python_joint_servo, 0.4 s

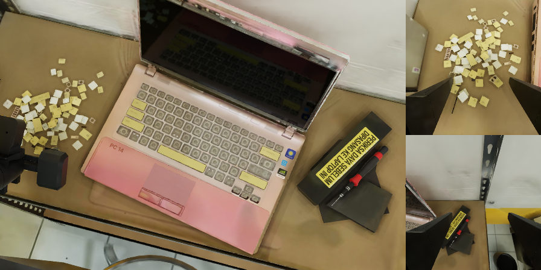R joints 0 71 73 -44 -1 0, 356 -311 264, 74 1 -67, 0 -100 -1, 85. L joints 12 65 26 -17 6 8, 267 349 39, 57 1 -82, 3 -100 1, 86. Camera 127 -4 877, 27 7 -96, 25 -97 0
right.servo_j([-0.007, 1.243, 1.275, -0.767, -0.015, 0.004])
right.gripper.move(0.085)
left.servo_j([0.218, 1.139, 0.452, -0.295, 0.111, 0.146])
left.gripper.move(0.086)

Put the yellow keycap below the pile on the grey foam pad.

left.servo_j([0.217, 1.153, 0.442, -0.269, 0.111, 0.147])
left.gripper.move(0.040)
